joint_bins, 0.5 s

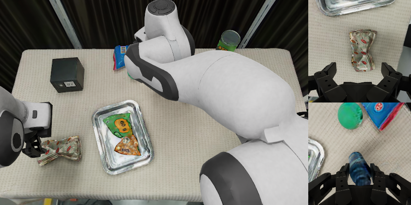R joints 16 35 7 -95 -5 129 -68, 635 2 126, -1 -1 -100, 74 -68 0, 40. L joints 13 -16 3 -159 1 143 50, 360 354 165, 0 -1 -100, -98 -19 0, 85. Camera 195 -2 891, 39 2 -92, 6 -100 1

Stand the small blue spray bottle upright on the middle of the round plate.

112 111 128 100 129 139 113 0 128 128 128 128 128 128 128 255
